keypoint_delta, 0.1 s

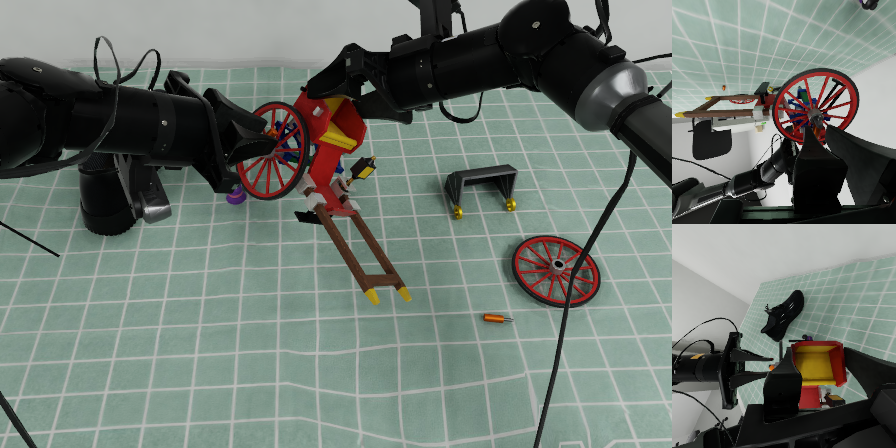R 6 371 488, -80 51 31, 60 67 43, 72. L -80 373 424, 70 53 47, -46 -17 87, 19. Camera 577, 0 77 63, 100 -1 0

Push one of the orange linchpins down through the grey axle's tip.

R500500500524527518476473483 L485486488502502494497502502
